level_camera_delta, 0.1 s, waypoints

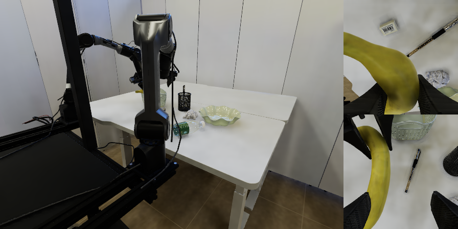R -57 180 899, -19 80 57, 94 -2 33, 70. L -130 236 981, 34 90 -28, 71 -5 71, 32. Camera 376, 0 36 93, 100 1 0

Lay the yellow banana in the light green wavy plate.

R493498492498497501501 L507500511492482500468
